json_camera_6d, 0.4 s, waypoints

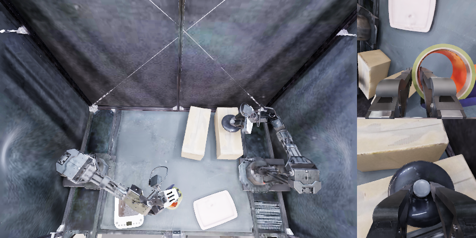R 311 14 1043, -73 9 68, 28 -86 42, 25. L -6 375 891, 53 11 84, -74 55 39, 11. Camera 1143, 2 -43 -90
{"right": {"position": [0.311, 0.014, 1.043], "rotation": [-0.622, -0.500, -0.603, 0.285, -0.862, 0.420], "gripper": 0.025}, "left": {"position": [-0.006, 0.375, 0.891], "rotation": [0.416, 0.830, -0.372, -0.741, 0.547, 0.391], "gripper": 0.011}}

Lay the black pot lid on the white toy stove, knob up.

{"right": {"position": [0.311, 0.014, 1.043], "rotation": [-0.622, -0.501, -0.602, 0.285, -0.861, 0.422], "gripper": 0.000}, "left": {"position": [0.020, 0.337, 0.928], "rotation": [0.673, 0.521, -0.525, -0.599, 0.800, 0.026], "gripper": 0.000}}
